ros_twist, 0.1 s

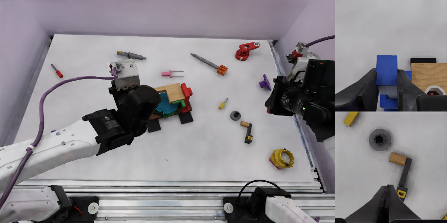R 285 -320 216, 71 -4 -71, -7 -100 -1, 0. L 334 111 201, 93 25 -26, 26 -96 1, 16. Camera -2 3 704, 46 -3 -89, 0 -100 3

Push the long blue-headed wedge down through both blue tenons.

right_twist: {linear: {x: 0.000, y: 0.000, z: 0.000}, angular: {x: 0.00, y: 0.00, z: 0.00}}
right_gripper: {position: 0.000}
left_twist: {linear: {x: 0.001, y: -0.001, z: -0.050}, angular: {x: 0.00, y: 0.00, z: 0.00}}
left_gripper: {position: 0.000}
